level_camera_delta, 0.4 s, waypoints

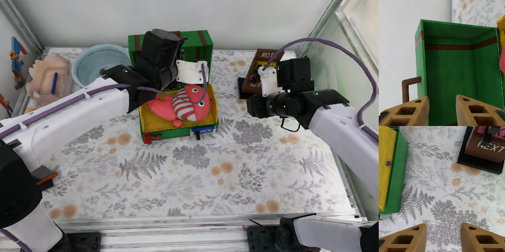R 235 537 375, -14 82 56, 97 0 24, 29. L 0 455 455, 34 49 80, 4 85 -53, 24. Camera 702, 5 88 48, 100 -6 0

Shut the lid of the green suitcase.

R500500500500500500501 L460483569480500491501
